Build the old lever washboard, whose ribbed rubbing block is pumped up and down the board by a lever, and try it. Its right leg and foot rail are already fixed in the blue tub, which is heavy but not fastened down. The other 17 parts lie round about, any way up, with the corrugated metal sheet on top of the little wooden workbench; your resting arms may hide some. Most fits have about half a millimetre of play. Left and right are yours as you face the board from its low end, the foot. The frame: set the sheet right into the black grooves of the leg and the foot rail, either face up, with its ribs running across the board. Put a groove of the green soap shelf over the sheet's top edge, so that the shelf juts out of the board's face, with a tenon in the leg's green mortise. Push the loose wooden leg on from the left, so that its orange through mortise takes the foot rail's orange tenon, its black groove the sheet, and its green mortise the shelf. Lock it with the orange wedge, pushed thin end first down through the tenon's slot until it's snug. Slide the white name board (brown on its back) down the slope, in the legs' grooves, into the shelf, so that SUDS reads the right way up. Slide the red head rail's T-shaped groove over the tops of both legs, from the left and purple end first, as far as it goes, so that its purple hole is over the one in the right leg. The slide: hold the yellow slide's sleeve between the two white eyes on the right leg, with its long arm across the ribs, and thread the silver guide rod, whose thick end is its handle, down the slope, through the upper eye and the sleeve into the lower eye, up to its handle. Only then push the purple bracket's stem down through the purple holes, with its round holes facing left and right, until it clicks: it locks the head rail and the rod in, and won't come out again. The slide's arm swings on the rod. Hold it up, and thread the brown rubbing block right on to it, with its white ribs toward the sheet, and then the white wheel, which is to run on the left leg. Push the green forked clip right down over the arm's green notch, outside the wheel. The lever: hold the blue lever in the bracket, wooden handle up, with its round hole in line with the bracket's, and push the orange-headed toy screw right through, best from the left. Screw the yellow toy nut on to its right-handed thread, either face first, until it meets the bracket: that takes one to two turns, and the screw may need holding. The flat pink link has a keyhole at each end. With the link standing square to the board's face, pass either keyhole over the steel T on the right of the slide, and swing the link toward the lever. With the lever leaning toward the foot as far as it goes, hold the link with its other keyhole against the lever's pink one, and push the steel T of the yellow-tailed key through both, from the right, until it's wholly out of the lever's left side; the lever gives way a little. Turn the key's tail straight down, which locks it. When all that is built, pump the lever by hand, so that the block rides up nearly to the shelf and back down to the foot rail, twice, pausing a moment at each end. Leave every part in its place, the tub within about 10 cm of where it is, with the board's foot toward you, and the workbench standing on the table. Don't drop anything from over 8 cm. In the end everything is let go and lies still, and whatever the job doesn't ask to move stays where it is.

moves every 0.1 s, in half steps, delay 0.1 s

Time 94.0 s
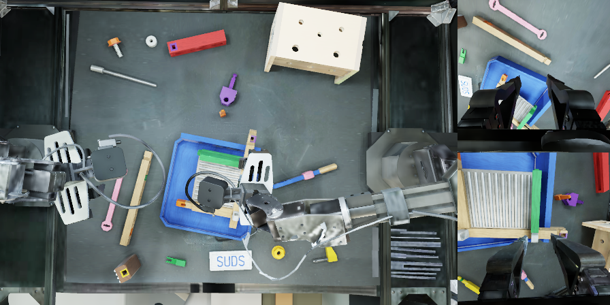C587 R512676251476590537506463593034 L439663245514599498466506594034

R546478494504456495500 L505554475489462517500
R546484494505456497500 L505554475489460517500
R548488492505454497500 L505552475489460517500
R548490492505454494500 L505552475489460517500
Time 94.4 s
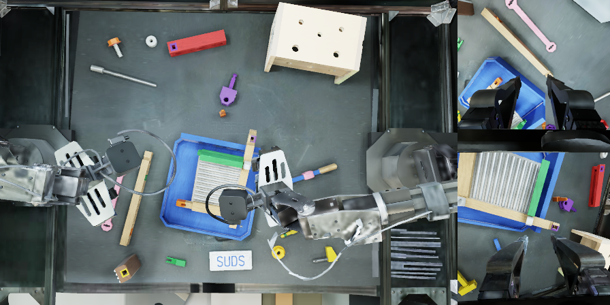C587 R519672252469589533479460589034 L440672241506600494443508582034

R546492494505454494500 L505552475489460517500
R548496495505456494500 L502554476488460518500
R548498495504456495500 L503552477489460517500
R548502495505456494500 L503552477489458517500
